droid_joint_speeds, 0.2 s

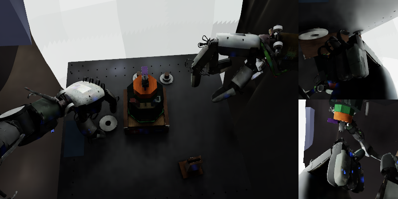R joints -16 -71 106 -74 71 54, 441 -111 222, -72 70 -4, -68 -71 -17, 34, tips 40 101 67, 43 41 73, 23 74 2, 36 73 -13, 47 71 -29. L joints 39 -69 93 48 -32 -11, 489 126 30, -36 -68 -64, 90 -42 -5, 63, tips 33 -117 79, 30 -27 83, 25 -73 17, 41 -70 5, 56 -67 -8. Camera 160 47 690, 50 -6 -86, -13 -99 0

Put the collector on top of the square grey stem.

[0.00, 0.00, 0.00, 0.00, 0.00, 0.00, 0.58, 0.000, 0.000, 0.000, 0.000, 0.000, 0.000, 0.000, 0.000, 0.000, 0.000, 0.000, 0.000, 0.000, 0.000, 0.000, 0.09, -0.08, 0.09, -0.13, -0.06, 0.10, 0.37, 0.000, 0.000, 0.000, 0.000, 0.000, 0.000, 0.000, 0.000, 0.000, 0.000, 0.000, 0.000, 0.000, 0.000, 0.000]
